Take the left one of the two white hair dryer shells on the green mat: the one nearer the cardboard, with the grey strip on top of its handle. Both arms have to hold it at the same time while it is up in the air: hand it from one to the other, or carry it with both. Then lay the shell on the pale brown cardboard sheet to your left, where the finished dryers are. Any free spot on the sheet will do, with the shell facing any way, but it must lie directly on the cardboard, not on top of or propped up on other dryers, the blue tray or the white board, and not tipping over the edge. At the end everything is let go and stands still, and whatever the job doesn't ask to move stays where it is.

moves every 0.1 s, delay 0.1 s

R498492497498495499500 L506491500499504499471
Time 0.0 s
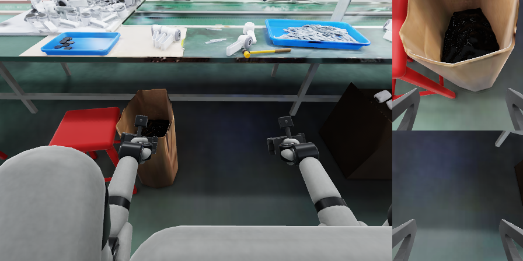C546 R591656386516565575597476500089e579603268 L443655386485564576598521501090e455603268

R495484495497490499500 L513482501499509498471
R493475493495486498500 L519474501498514498484
R490473491494484498500 L522472500498516498500
R489470490493481498500 L523467501498517497500
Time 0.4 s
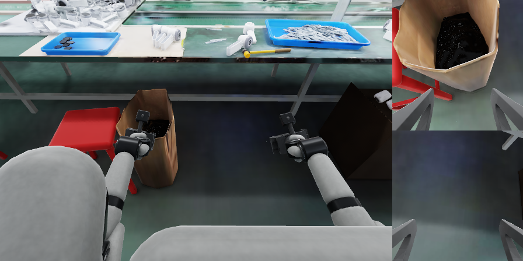C546 R589647383506569572595474517089e587600265 L449646386498565576597519486060e450601267

R491468490493481497500 L523463501497518497500
R492466490493481496500 L524461501497518497500
R490467490493480497500 L525461501498518497500
R491467489492480497500 L525462501498519497500
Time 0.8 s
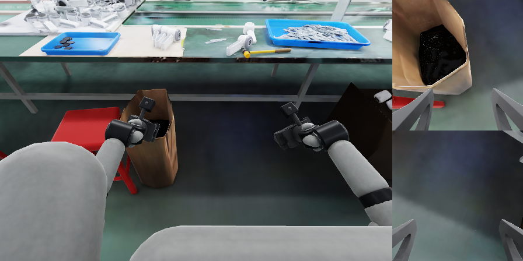C546 R585634379490576565586474544089e601590265 L458631386519567571592514462060e440595268

R493467488492481496500 L525463500497519497500
R491467488493481497500 L524462500497518498500
R491467488493481497500 L525461500498518498500
R492468488492481497500 L525461500498519497500
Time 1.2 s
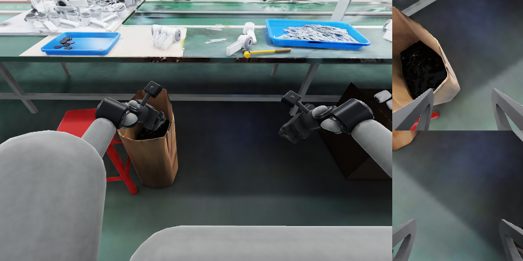C546 R583621375479582553571476566089e612575267 L468617386539569562579509440060e433585273

R490466489493480497500 L524461500497519497500
R491464489493480497500 L524459501498519497500
R491466488493481497500 L524459501499518497500
R492466488493481497500 L524460500498518497500
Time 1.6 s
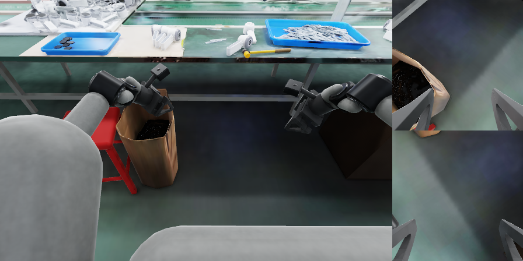C546 R579607371470588537550481585089e618559269 L477602386555569547562504421060e429574280

R491466488493480497500 L525460500498519497500
R492466488493481496500 L524459501498519497500
R495466489493482496500 L524458500499518497500
R495466489493482497500 L525458500499518497500
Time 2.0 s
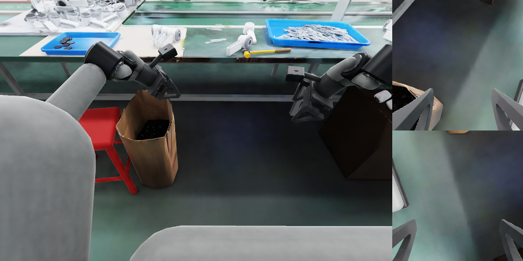C546 R575594366466592519524489596089e619547272 L486588385567568529540499409060e429563288

R495466490493482497500 L527459500499519497500
R495467489493481496500 L526459500498519498500
R494467489493481497500 L526458499498519498500
R492468489493482497500e493474509 L525459499499518497500
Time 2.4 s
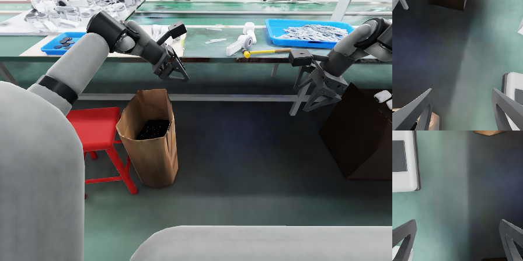C546 R573580361467595501498498600089e618538274 L495574385575566508516494401060e434553296

R493470490493483497500e492472509 L524462499499517497500
R494470491494486498500 L521469498499515498500
R495471494496488498500 L520473498499513498500e518469513
R496485495497493499500 L513484498500508499500e510477507
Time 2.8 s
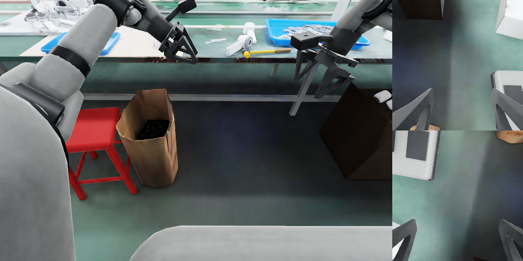C546 R571570358472595487478507597089e615529277 L503562385577564492496492400060e441545302

R499491499 L505490499500503500500
R499497499 L502494498
R499501497 L501498498
R499501497 L501498498
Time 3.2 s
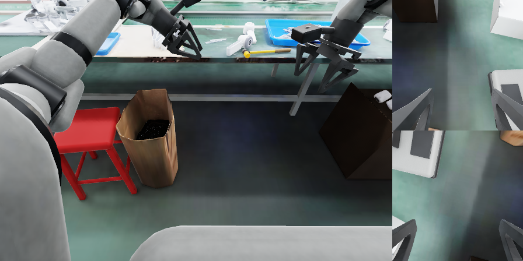C546 R571568358473595487477506597089e614525277 L504560385577564490494492401060e442541303

R500501497 L501498498
L501498499
hold
hold
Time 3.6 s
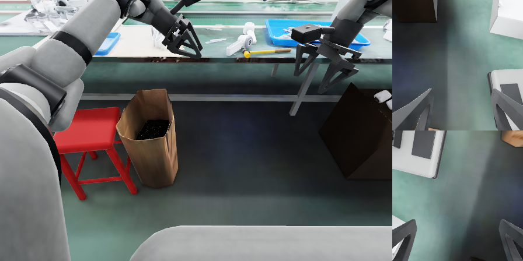C546 R570568357473595487476507597089e614525278 L504560385576564490493492401060e443541304

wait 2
B505498502
B509496503
B514494504
B517493505
B518492505
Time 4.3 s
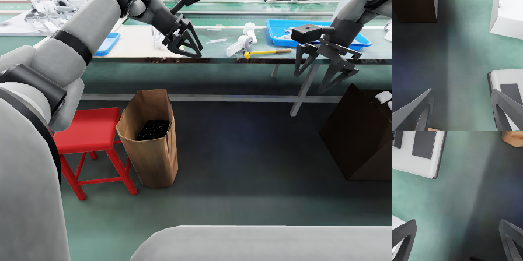C546 R570568357473595486476507597089e614525278 L504560385577563489493491401060e443541303

B518492506
B518492505
B518492505
B518492505
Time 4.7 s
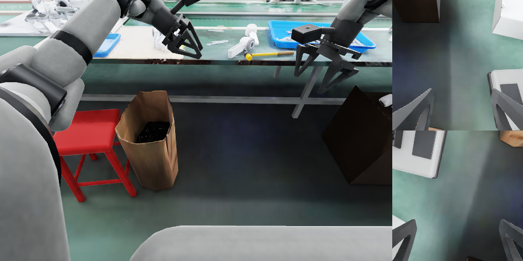C546 R570568357473595486476507597089e614525278 L504560385577563489493491401060e443541303

B518492505
B518492506
B518492505
B518492506
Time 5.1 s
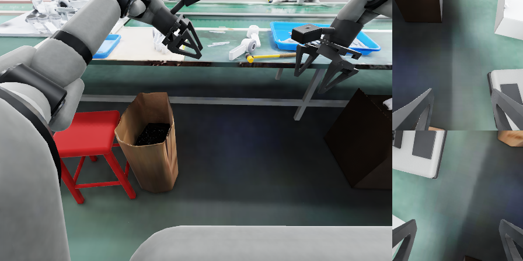C546 R570568357473595486476507597089e614525277 L504560385577563489493491401060e443541303

B517491506
B517491505
B517491505
B518492505
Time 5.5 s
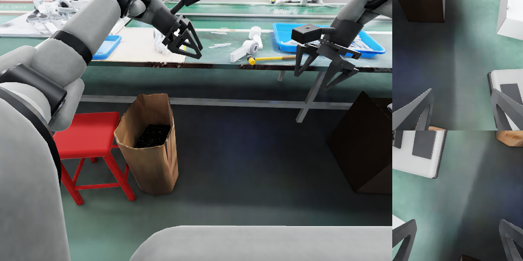C546 R570568357473595486476507597089e614525278 L504560385577563489493491401060e443541303

B518492505
B518492505
B518492505
B518492505
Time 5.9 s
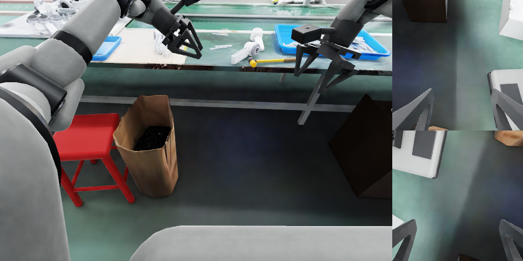C546 R570568357473595486476507597089e614525278 L504560385577563489493491401060e443541303

B518492506
B518492506
B518492506
B518492505
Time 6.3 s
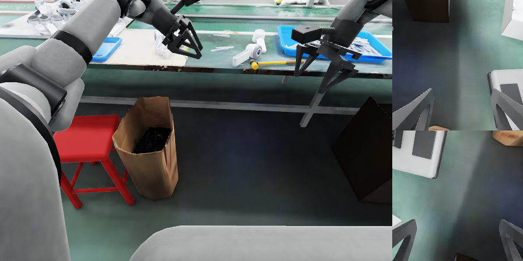C546 R570568357473595486476507597089e614525277 L504560385577563489493491401060e443541303

B517492505
B517492505
B517491505
B518491505
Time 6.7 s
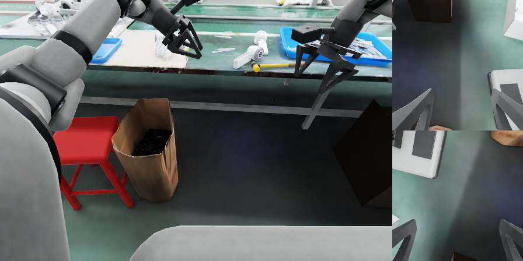C546 R570568357473595486476507597089e614525278 L504560385577563489493491401060e443541303

B518491505
B518492506
B518492506
B518492506
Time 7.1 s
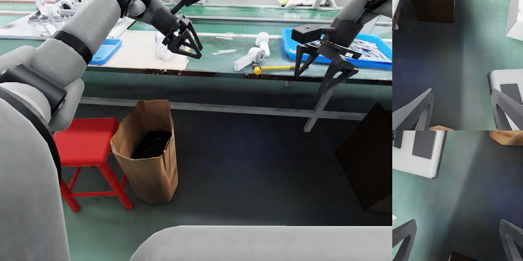C546 R570568357473595486476507597089e614525277 L504560385577563489493491401060e443541303

B518492505
B518492505
B518492505
B517492505
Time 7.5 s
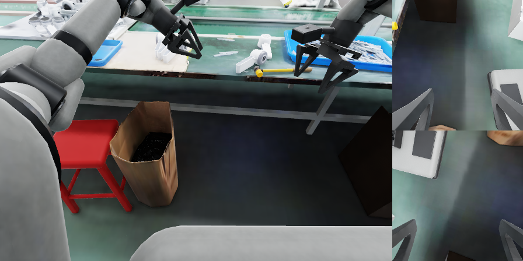C546 R570568357473595486476507597089e614525277 L504560385577563489493491401060e443541303

B517492505
B517491505
B518491505
B518491506
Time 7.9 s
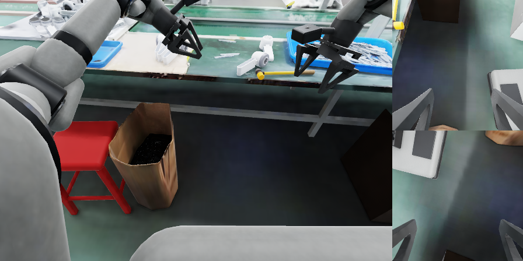C546 R570568357473595486476507597089e614525278 L504560385577563489493491401060e443541303

B518492506
B518492505
B518492505
B518492505
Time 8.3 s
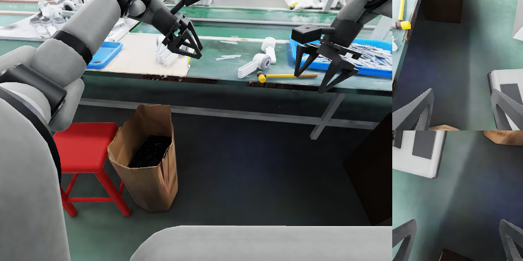C546 R570568357473595486476507597089e614525278 L504560385577563489493491401060e443541303

B518492505
B518492505
B517492506
B517491506
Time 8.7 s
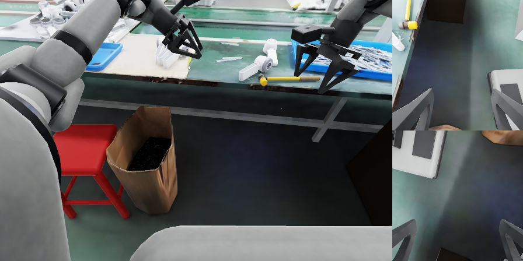C546 R570568357473595486476507597089e614525277 L504560385577563489493491401060e443541303

B517491505
B518491505
B518492505
B518492505
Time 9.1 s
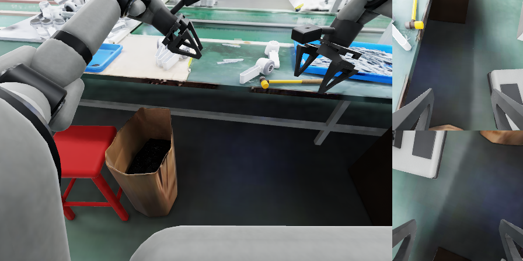C546 R570568357473595486476507597089e614525277 L504560385577563489493491401060e443541303

B518492506
B518492506
B517492505
B517492505
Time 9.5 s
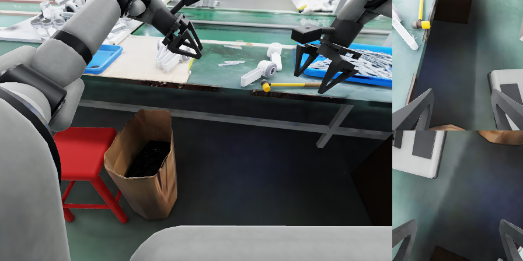C546 R570568357473595486476507597089e614525277 L504560385577563489493491401060e443541303

B517492505
B518491505
B518491505
B518491505
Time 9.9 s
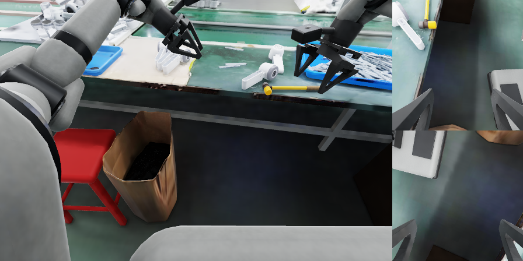C546 R570568357473595486476507597089e614525277 L504560385577563489493491401060e443541303

B518492505
B518492506
B518492506
B517492506
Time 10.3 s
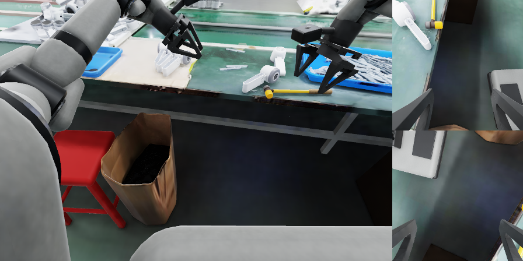C546 R570568357473595486476507597089e614525277 L504560385577563489493491401060e443541303

B517492505
B517492505
B517491505
B518491505
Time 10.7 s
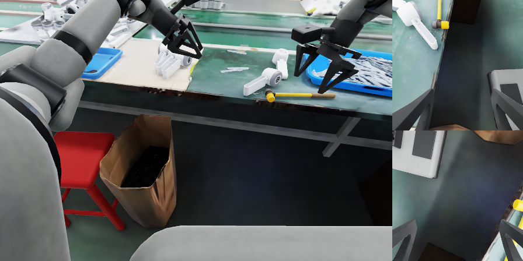C546 R570568357473595486476507597089e614525278 L504560385577563489493491401060e443541303

B518491505
B518492505
B518492505
B518492506
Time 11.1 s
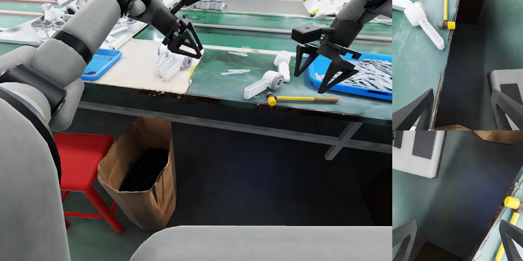C546 R570568357473595486476507597089e614525277 L504560385577563489493491401060e443541303

B517492506
B517492506
B517491505
B518491505
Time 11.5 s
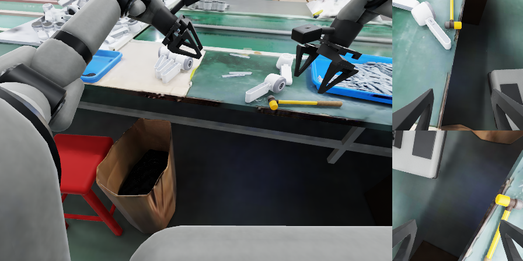C546 R570568357473595486476507597089e614525278 L504560385577563489493491401060e443541303

B518491505
B518492505
B518492505
B517492505
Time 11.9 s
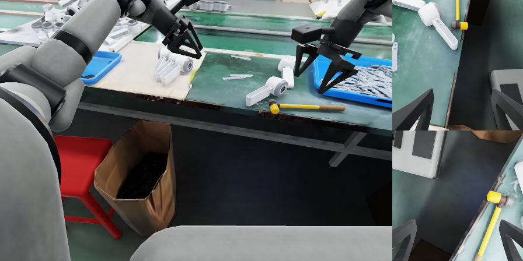C546 R570568357473595486476507597089e614525277 L504560385577563489493491401060e443541303

B517492505
B517492506
B518492506
B518491506
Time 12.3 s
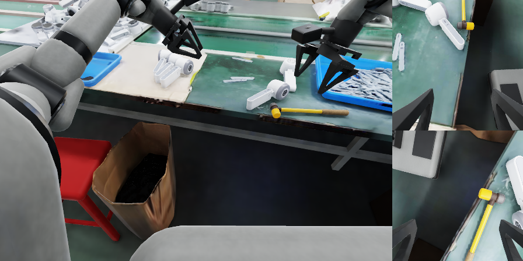C546 R570568357473595486476507597089e614525277 L504560385577563489493491401060e443541303

B518491505
B518491505
B517492505
B517492505
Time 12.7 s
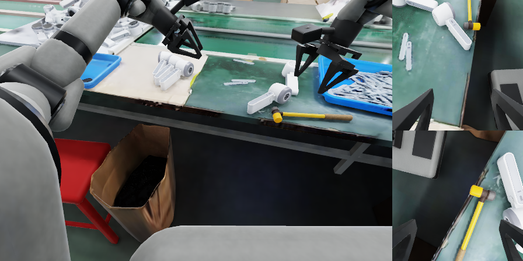C546 R570568357473595486476507597089e614525277 L504560385577563489493491401060e443541303

B517492505
B517492505
B518491506
B518491506
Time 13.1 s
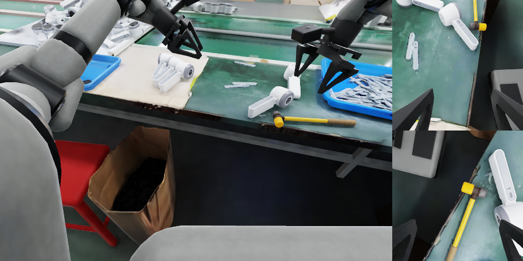C546 R570568357473595486476507597089e614525278 L504560385577563489493491401060e443541303

B518491505
B518492505
B517492505
B517492505
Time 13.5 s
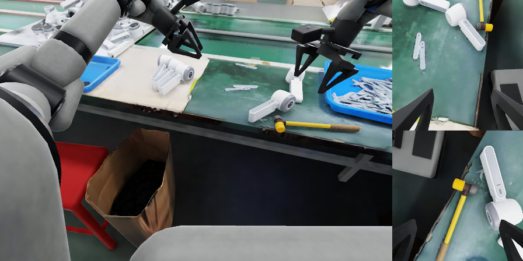C546 R570568357473595486476507597089e614525277 L504560385577563489493491401060e443541303

B517492505
B517492506
B518491506
B518491505
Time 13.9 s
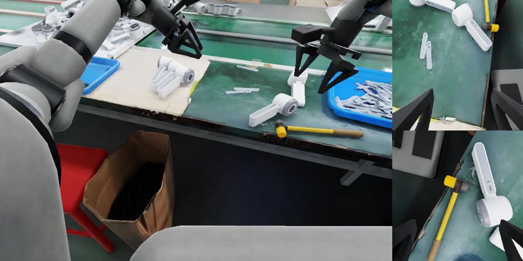C546 R570568357473595486476507597089e614525277 L504560385577563489493491401060e443541303

B518491505
B518492505
B517492505
B517492505
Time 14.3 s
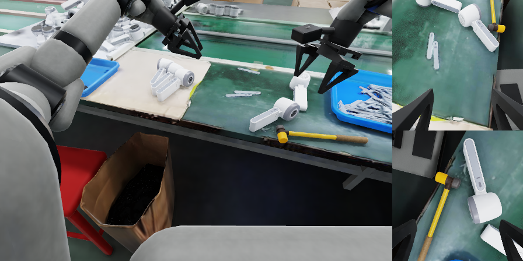C546 R570568357473595486476507597089e614525277 L504560385577563489493491401060e443541303

B512493504
B508495502
hold
hold
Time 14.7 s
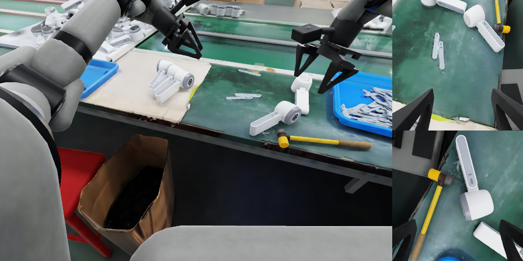C546 R570568357473595486476507597089e614525277 L504560385577563489493491401060e443541303

hold
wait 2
R498509506500494500500
R498519511500488500500
R496525513500486500500
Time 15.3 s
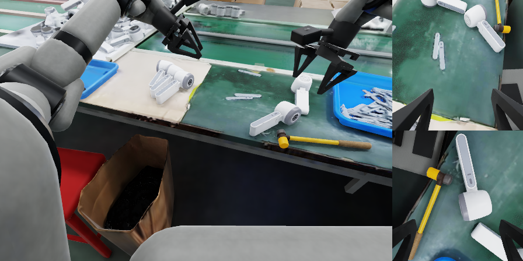C546 R570572359473595483468508594089e613526280 L504560385577563489493491401060e443541303

R496521512501488500500
R496515511501490500500
R498509508501494499500e491496509
R499509505500497499500
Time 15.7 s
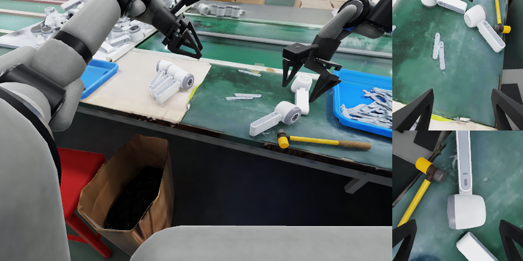C546 R570581362477595478455509589089e609528285 L504560385577563489493491401060e443541303

R498506506502498500500
R499506506
R499506505502499501500e494491503
R500508504501499501500e492489504
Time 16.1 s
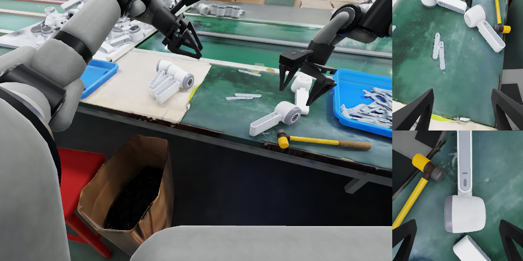C546 R569584363478595479453509588089e607528286 L504560385577563489493491401060e443541303

R500504504501499500500
R497499507503498500500
R497502506
R499501504
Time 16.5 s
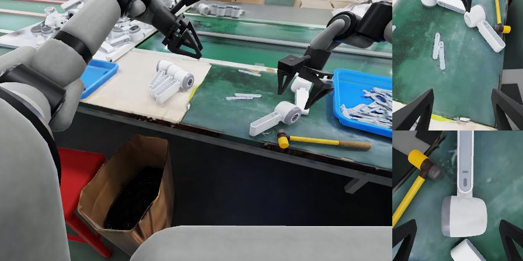C546 R569586363478595478451509587089e606526287 L504560385577563489493491401060e443541303

R500500503e496494501
R500499503e496494501
R500498503
R498495504
